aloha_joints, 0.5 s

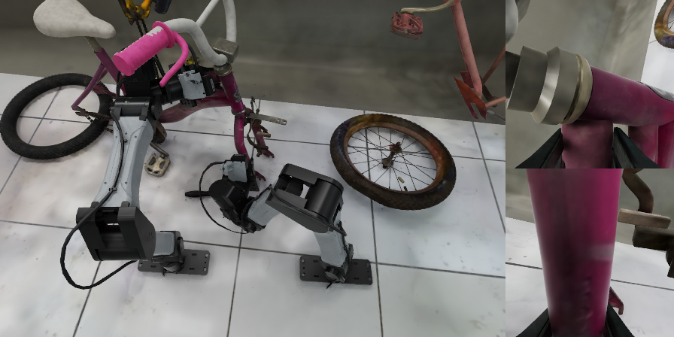R joints 67 111 40 46 72 11, 292 39 107, 98 -13 -13, -9 -97 22, 27. L joints 4 75 75 -23 52 69, 367 122 378, 62 -75 -23, -61 -26 -75, 33. Camera -188 -11 918, 49 3 -87, 6 -100 0
[0.076, 1.308, 1.313, -0.398, 0.916, 1.196, 0.34, 1.163, 1.940, 0.693, 0.807, 1.258, 0.196, 0.28]

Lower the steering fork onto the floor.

[0.097, 1.294, 1.277, -0.409, 1.075, 1.167, 0.00, 1.195, 1.943, 0.672, 0.737, 1.262, 0.260, 0.00]
